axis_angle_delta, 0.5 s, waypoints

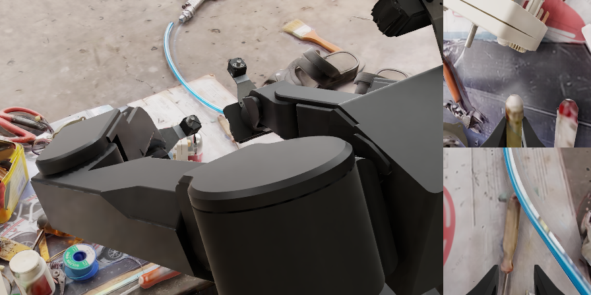R 617 -134 39, 61 -2 -79, -3 -100 1, 29. L 607 66 40, 48 -20 -86, -88 -11 -46, 11. Camera -296 421 945, 65 -37 -67, -49 -87 0

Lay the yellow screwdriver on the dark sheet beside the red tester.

right position: 0.3 0.3 0.3; rotation: 0.98 -0.10 -0.15 0.5; gripper: 2.9
left position: 0.3 -0.1 -1.9; rotation: 0.92 0.16 0.35 0.8; gripper: 0.9
